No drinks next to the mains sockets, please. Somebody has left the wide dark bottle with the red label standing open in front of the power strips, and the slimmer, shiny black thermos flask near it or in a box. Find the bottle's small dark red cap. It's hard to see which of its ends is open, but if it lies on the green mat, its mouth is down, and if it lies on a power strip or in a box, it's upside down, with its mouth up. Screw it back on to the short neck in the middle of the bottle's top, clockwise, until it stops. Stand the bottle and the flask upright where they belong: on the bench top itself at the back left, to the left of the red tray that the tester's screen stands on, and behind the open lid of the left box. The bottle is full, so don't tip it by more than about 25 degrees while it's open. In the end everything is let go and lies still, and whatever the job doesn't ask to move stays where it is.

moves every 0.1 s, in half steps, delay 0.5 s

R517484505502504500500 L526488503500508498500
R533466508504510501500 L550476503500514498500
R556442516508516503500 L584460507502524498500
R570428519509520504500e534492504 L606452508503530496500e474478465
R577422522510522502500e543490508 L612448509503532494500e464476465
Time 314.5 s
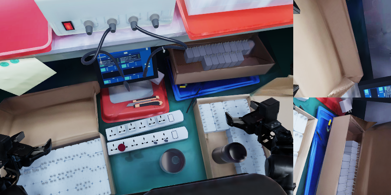C570 R585688312466556576591500541107e591649188 L398693285521560577597497476107e443652180

R580426517509520498500 L611452502500534498500
R566434516510518500500 L615450505503534496500
R556442516508516501500 L615448507503534496500
R539460511506512503500e526494511 L614448509503532496500
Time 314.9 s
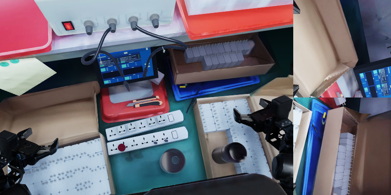C570 R593680314472553580595502533107e591649189 L410687287532558575593496464107e443651178

R528466511506508501500e532490504 L614444511503532496500e466496520
R518486501 L614442511503534494500e464498532
R506496501 L612444511505534497500
L616450509505534495500
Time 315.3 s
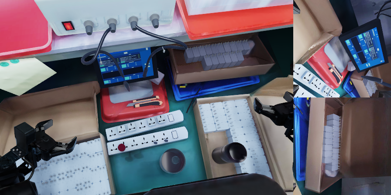C570 R606668317482548586598500521107e596649191 L430677288548556568584494446107e438648174

Re524488492 L621456508505534495500
Re526486491 L623476505505534497500
R503504496 L626492501505534497500
L625508497503534494500
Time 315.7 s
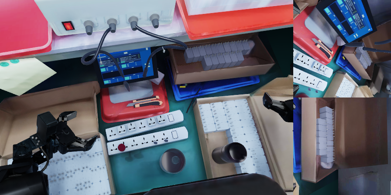C570 R612662319487546588599501514107e599648193 L453667289564553555569492428107e433648178

L623516496503534494500
Re522486492 L623520496503532494500
Re526484491 L625520497503532494500
L625520495503532496500
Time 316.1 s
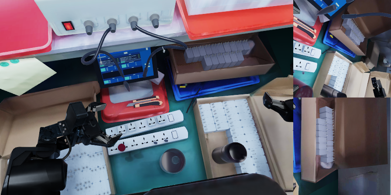C570 R612662319487546588599501515107e602647192 L481659291579549538547492412107e430650190

L623520494505534497500
L622522490505534495500
L619528485503534496500
Re519488495 L611540470503534496500
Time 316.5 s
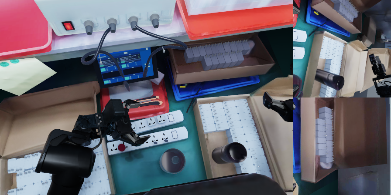C570 R612662319487545588599501514107e603646191 L506663290587545519525493403107e433652202

Re521486494 L605548458503534496500
L597558447501532496500e529496542
L592560444503532496500e528492546
L572556450502528498500
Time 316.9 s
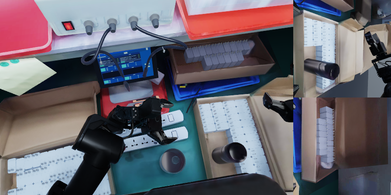C570 R612662319487546588599501514107e605645191 L530667288591542499501495400107e441654214

L565544457500524498500
L546532470500516498500
Re515490497 L532522480500512500500e510490532
Re515490497 L514512492e497490526
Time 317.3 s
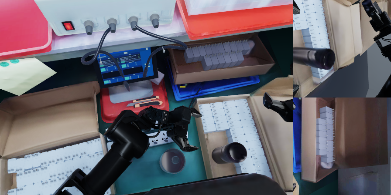C570 R612662319487546588599501515107e607643190 L552677279590539479478498403107e450655223

L502506500
hold
hold
hold
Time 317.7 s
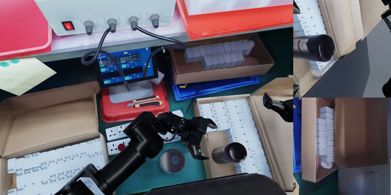C570 R612662319487546588599501514107e608643190 L564685271586537466464499407107e457654228

hold
L508514501
L518526501502498500500
L538530491
L555528478e529492518
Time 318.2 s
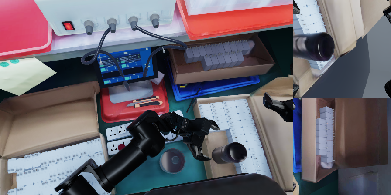C570 R612662319487546588599501514107e609642190 L565686270585537464462499408107e457653231

L556522474e529490522
L545522478
L540516483
L534514484
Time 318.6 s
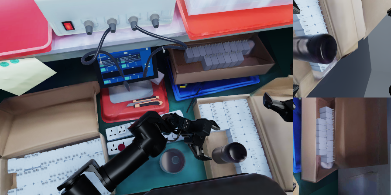C570 R612662319487546588599501514107e609642190 L567690271586538465463500407107e459652232

L522510490
L516510493
L509506496e497480536
L500506498e498488520
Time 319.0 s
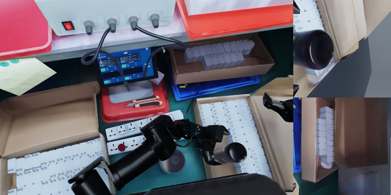C570 R612662319487546588599501514107e609642190 L577694266586538465463499407107e464651235

hold
hold
hold
hold
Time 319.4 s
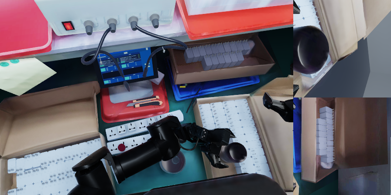C570 R612662319487546588599501514107e609642190 L582696264586537465463499407107e466648240

L500500500500500500460
L500500500500500500460
L500500500500500500460
L500500500500500500460
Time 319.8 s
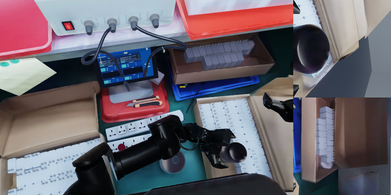C570 R612662319487546588599501514107e609642190 L582697264586538465462499407107e465647242

L500500500500500500460
L500500500500500500460
L500500500500500500460
hold
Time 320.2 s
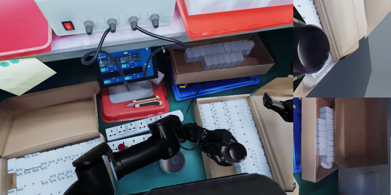C570 R612662319487546588599501514107e609642190 L582697264586538465462499407074e465647242

hold
hold
hold
L500474500
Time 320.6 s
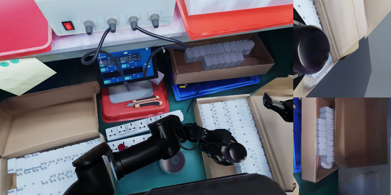C570 R612662319487546588599501514107e609642190 L582696264586538465463499407071e465647243

L500448500
L504406501
L508378503501502494490
L490376508503496492490
L471386513505488493490
L437420521507472493490
L414442527508458489490
L396464521506454491490
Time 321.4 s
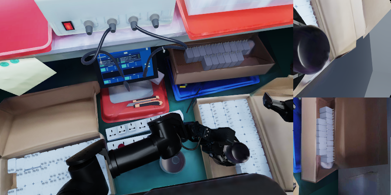C570 R612662319487546588599501514107e609642190 L581687264585540465463497407071e460646244

L397468518506456491490
L399466520506456489490
L396470521506456489490
L397468520506456491490
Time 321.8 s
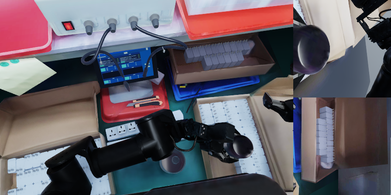C570 R612662319487546588599501514107e609642190 L575670267589538476473502404071e449645244

L397470520506454491490e437478399
L397468520506456491490e448474399
L396472521506456491490
L396470523508454491490
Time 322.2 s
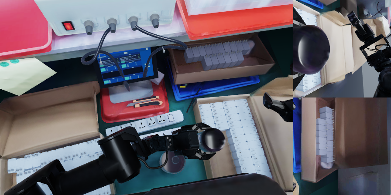C570 R612662319487546588599501514107e609642190 L550665274593534514512507401071e426645224

L394472521508454491490
L396476523506456491490
L397482530505456493490
L399486538507454493490e495482450
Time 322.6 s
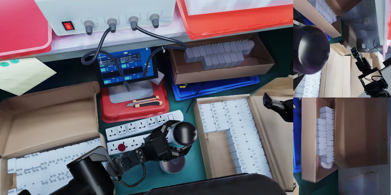C570 R612662319487546588599501514107e609642190 L528660280585528546545510411071e412640206

L402488545508454491490e508498455
L401494551508454491490
L401494553507454493490
L401492553507454493490
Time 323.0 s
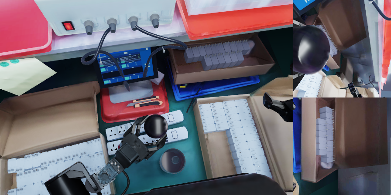C570 R612662319487546588599501514107e609642190 L506656286565521573573511432071e405631192

L401490553508454491490
L400490555510454492490e548540484
L400490555509454494490e555548490
L396490554509452494490
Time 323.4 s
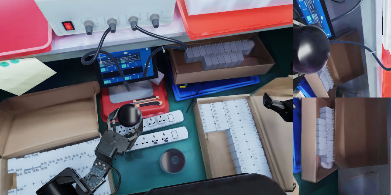C570 R612662319487546588599501514107e609642190 L485656296538515591591510461071e405630185

L398488556509452494490
L401486563511452494490
L402486565512452492490
L416492578509462496490
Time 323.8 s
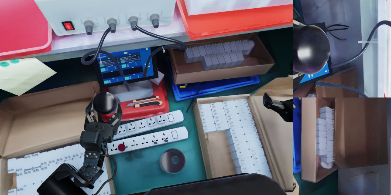C570 R612662319487546588599501514107e609642190 L467656305510510599599507489071e411635182

L430496591508474499490
L443496601508480501490e554532591
L450498605508482501490e557524600
L449508600508482499490
